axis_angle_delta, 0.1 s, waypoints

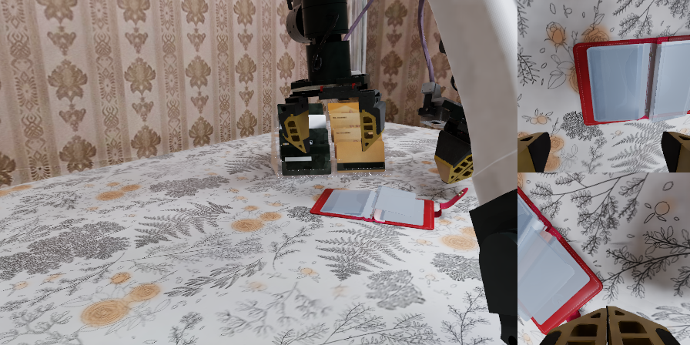R 227 -60 45, 30 25 -92, -31 -89 -34, 0. L 342 62 91, -11 -5 -99, -91 -39 12, 79. Camera -8 536 228, 69 -65 -30, -69 -73 0

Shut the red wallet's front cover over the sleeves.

right position: 0.2 2.3 1.4; rotation: 0.85 -0.08 0.52 8.6
left position: -0.5 -0.9 -2.5; rotation: -0.16 0.89 0.42 4.3; gripper: 8.0
